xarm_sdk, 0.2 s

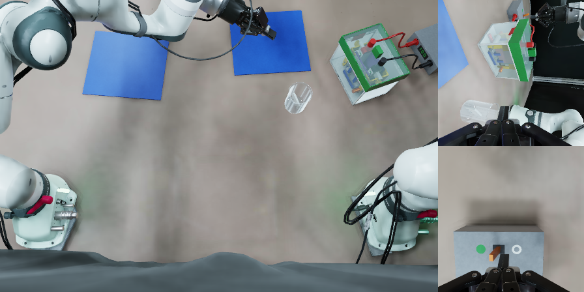R 530 -787 111, 1 0 -100, -92 -39 -1, 0. L 468 -158 201, -33 -87 -36, -12 -34 93, 0. Camera -172 1 1146, 29 0 -96, 1 -100 1
right.set_servo_cartesian([530.2, -787.3, 111.4, -179.6, 0.1, -67.2])
right.set_gripper_position(0)
left.set_servo_cartesian([468.5, -158.1, 200.8, 111.0, 0.5, -20.8])
left.set_gripper_position(0)

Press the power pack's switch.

right.set_servo_cartesian([526.3, -790.0, 118.3, -180.0, 0.0, -67.2])
right.set_gripper_position(5)
left.set_servo_cartesian([468.4, -158.1, 200.8, 111.0, 0.5, -20.9])
left.set_gripper_position(1)
